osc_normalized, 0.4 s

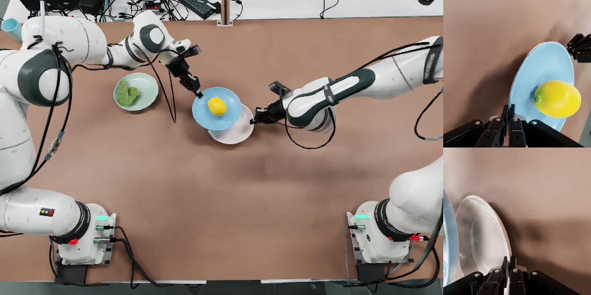R 403 -100 40, 3 67 -74, 0 -74 -67, 6. L 502 122 94, -44 -52 -73, -49 -55 68, 5. Camera -108 19 1021, 38 1 -93, -1 -100 -2

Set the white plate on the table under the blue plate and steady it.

[0.049, -0.013, -0.041, 0.002, -0.006, -0.011, 1.00, -0.005, 0.001, 0.002, 0.000, 0.000, 0.000, 1.00]
